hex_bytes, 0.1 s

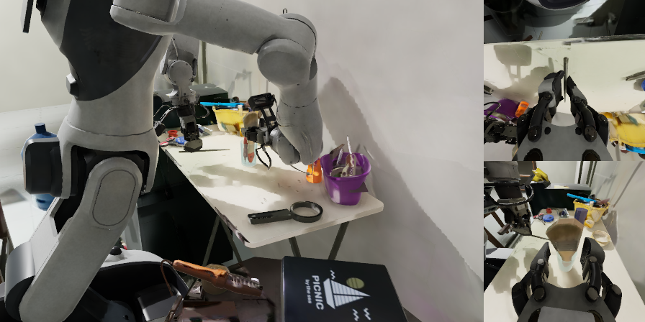R 29 403 1156, -50 9 86, 86 -6 50, 59. L -160 485 1193, 15 98 -12, -35 16 92, 4. Camera 536, 0 41 91, 100 0 0

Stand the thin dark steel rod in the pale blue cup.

8237FA77E8098078037ED7DA7D17CD899833763FFF
